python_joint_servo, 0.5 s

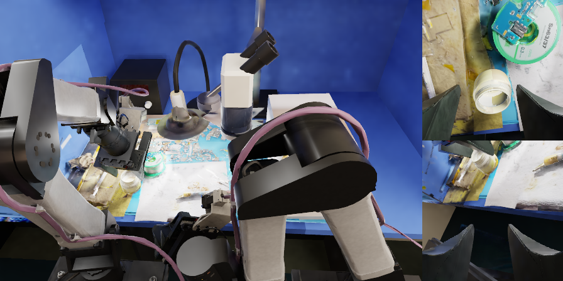R joints 98 117 23 80 64 52, 92 132 44, 83 54 -11, 37 -68 -63, 40. L joints 9 74 37 -28 7 16, 250 258 41, 44 -5 -90, -14 -99 -1, 66. Camera -246 -7 557, 77 9 -63, 8 -100 -4
right.servo_j([1.705, 2.044, 0.401, 1.398, 1.118, 0.910])
right.gripper.move(0.040)
left.servo_j([0.160, 1.293, 0.645, -0.483, 0.124, 0.273])
left.gripper.move(0.066)

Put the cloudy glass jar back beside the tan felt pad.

left.servo_j([0.159, 1.297, 0.644, -0.514, 0.131, 0.277])
left.gripper.move(0.040)
